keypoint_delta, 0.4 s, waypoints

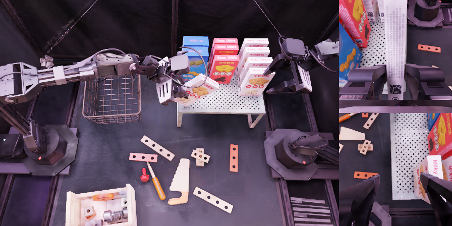R 306 629 419, -65 76 1, 1 -1 100, 57. L 59 702 429, 76 65 5, 5 2 -100, 21. Camera 957, 1 90 44, 100 -1 0

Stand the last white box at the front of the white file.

R500500500500501495500500504 L619503490522467520525467478
